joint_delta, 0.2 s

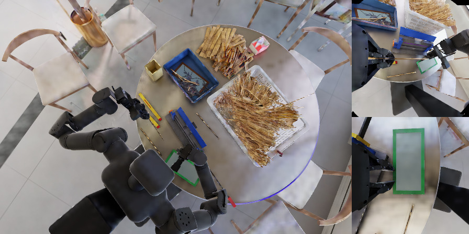R joints -38 -29 76 -101 50 -39 84, 227 -26 25, -7 -1 -100, -30 95 1, 37. L joints 55 35 46 -146 -6 1 -83, 198 285 242, 16 -50 -85, -97 5 -22, 5. Camera 182 -24 1450, 13 16 -98, 78 -62 0

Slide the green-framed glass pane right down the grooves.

R496501503503499499500501 L500500500500500500500495
